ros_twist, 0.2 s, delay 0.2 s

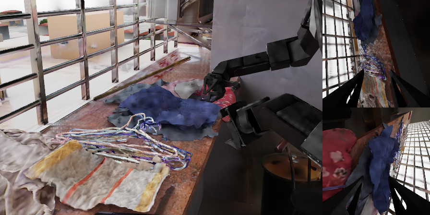R 393 -339 72, 28 80 -53, 19 50 85, 59. L 250 151 135, 64 -55 -53, -51 21 -83, 62. Camera 132 1018 492, 31 -90 -32, -95 -32 0

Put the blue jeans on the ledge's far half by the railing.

right_twist: {linear: {x: 0.000, y: 0.001, z: -0.002}, angular: {x: -0.01, y: 0.00, z: 0.02}}
right_gripper: {position: 0.060}
left_twist: {linear: {x: 0.000, y: 0.000, z: 0.000}, angular: {x: 0.00, y: 0.00, z: 0.00}}
left_gripper: {position: 0.061}
